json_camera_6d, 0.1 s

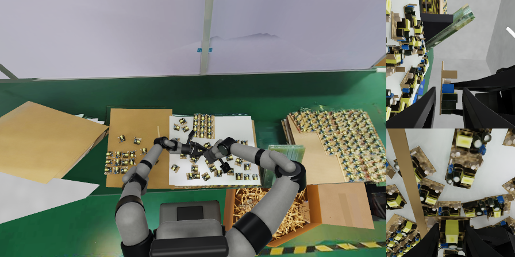R 96 142 1109, -13 21 97, -80 55 -23, 23. L 73 124 1126, 99 9 -4, 0 -42 -91, 25. Camera 1163, 1 -40 -91
{"right": {"position": [0.096, 0.142, 1.109], "rotation": [0.583, 0.806, -0.099, -0.801, 0.552, -0.231], "gripper": 0.023}, "left": {"position": [0.073, 0.124, 1.126], "rotation": [0.104, -0.900, 0.422, 0.002, -0.424, -0.905], "gripper": 0.025}}

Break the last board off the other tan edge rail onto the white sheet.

{"right": {"position": [0.096, 0.142, 1.109], "rotation": [0.583, 0.806, -0.099, -0.801, 0.552, -0.231], "gripper": 0.000}, "left": {"position": [0.045, 0.130, 1.123], "rotation": [0.095, -0.901, 0.422, -0.005, -0.425, -0.905], "gripper": 0.026}}
